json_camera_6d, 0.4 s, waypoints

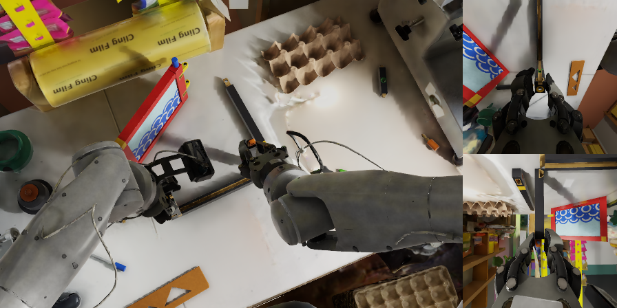R 41 -10 972, -30 -39 87, -90 41 -13, 18. L -116 87 941, 24 18 95, 42 87 -27, 19. Camera 1063, 0 -30 -95
{"right": {"position": [0.041, -0.010, 0.972], "rotation": [0.303, 0.824, 0.478, -0.903, 0.408, -0.131], "gripper": 0.018}, "left": {"position": [-0.116, 0.087, 0.941], "rotation": [0.876, -0.464, -0.128, 0.419, 0.866, -0.272], "gripper": 0.019}}

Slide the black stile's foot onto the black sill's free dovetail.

{"right": {"position": [0.044, -0.003, 0.971], "rotation": [0.304, 0.823, 0.480, -0.899, 0.415, -0.142], "gripper": 0.003}, "left": {"position": [-0.118, 0.086, 0.941], "rotation": [0.877, -0.464, -0.128, 0.419, 0.866, -0.272], "gripper": 0.004}}
